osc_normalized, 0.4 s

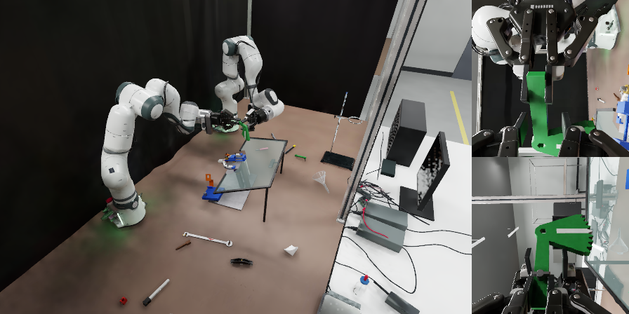R 311 87 373, 98 20 3, 3 3 -100, 19. L 351 74 368, -25 -97 2, 1 -2 -100, 44. Camera 954 -1103 1122, -39 70 -60, 88 48 0

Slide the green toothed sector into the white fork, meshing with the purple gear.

[-0.003, -0.001, -0.001, 0.000, 0.000, 0.000, 1.00, 0.016, 0.063, 0.000, 0.000, 0.000, 0.000, 0.01]
